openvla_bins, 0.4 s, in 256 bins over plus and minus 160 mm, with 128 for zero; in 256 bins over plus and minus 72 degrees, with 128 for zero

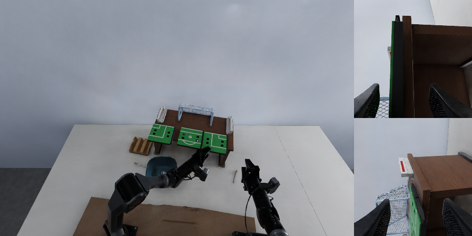R 327 224 793, 3 -61 79, -3 79 61, 53. L 156 179 878, 76 -46 46, -5 67 74, 54. Camera 987, 1 -66 -75

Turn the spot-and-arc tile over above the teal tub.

128 128 128 128 128 128 138 91 120 134 128 122 121 138
